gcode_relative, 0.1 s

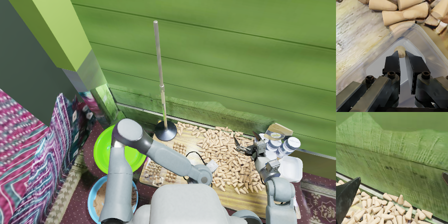R 422 -341 242, 94 23 -25, 24 -97 3, 101. L 255 -150 35, 17 -17 -97, -77 -64 -2, 9. Camera 25 29 1176, 50 0 -87, -2 -100 -2

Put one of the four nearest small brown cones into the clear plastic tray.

T2 G91 G1 X-0.7 Y-0.5 Z-1.1 A0.0 B0.0 C0.0 S4.0
